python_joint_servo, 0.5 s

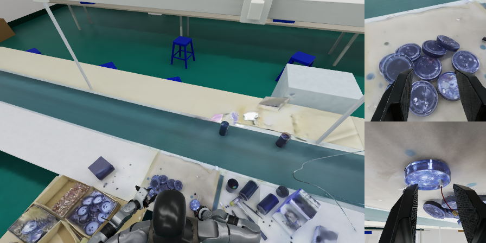R joints 2 -77 33 -58 -102 -37 38, 139 -114 42, 43 31 -85, -57 82 1, 35. L joints 45 75 25 -50 -61 14 -9, 204 134 135, 67 -57 -48, -65 -76 1, 43. Camera -103 -54 1101, 65 2 -76, 1 -100 -3
right.servo_j([0.037, -1.337, 0.567, -1.019, -1.777, -0.646, 0.665])
right.gripper.move(0.035)
left.servo_j([0.778, 1.301, 0.439, -0.879, -1.063, 0.251, -0.162])
left.gripper.move(0.043)

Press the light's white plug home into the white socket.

right.servo_j([0.488, -1.765, 0.319, -0.938, -1.902, -0.149, 0.368])
